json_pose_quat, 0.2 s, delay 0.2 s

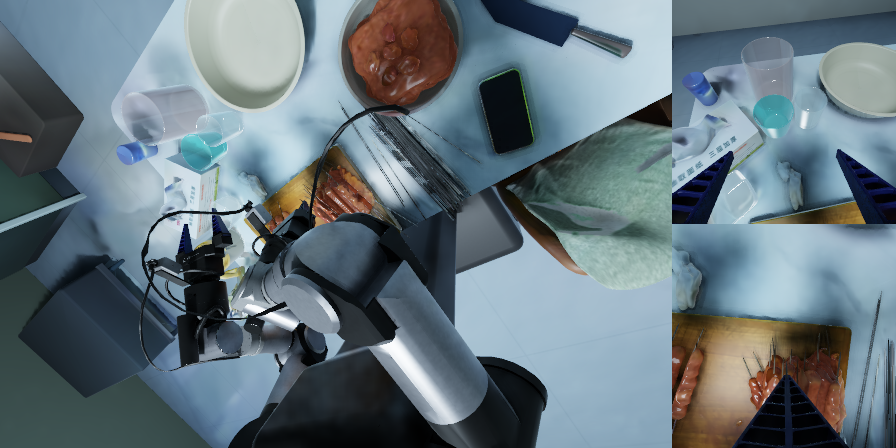R 324 41 130, 34 0 -94, 13 -99 5, 1. L 443 230 240, 83 -10 -56, -13 -99 -2, 103. Camera 392 -399 787, -19 51 -84, -60 -74 -32
{"right": {"position": [0.324, 0.041, 0.130], "rotation": [0.013, 0.982, 0.070, 0.173], "gripper": 0.001}, "left": {"position": [0.443, 0.230, 0.240], "rotation": [0.020, 0.880, -0.064, 0.470], "gripper": 0.103}}

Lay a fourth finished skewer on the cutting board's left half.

{"right": {"position": [0.327, 0.082, 0.123], "rotation": [-0.041, 0.988, -0.011, 0.150], "gripper": 0.000}}
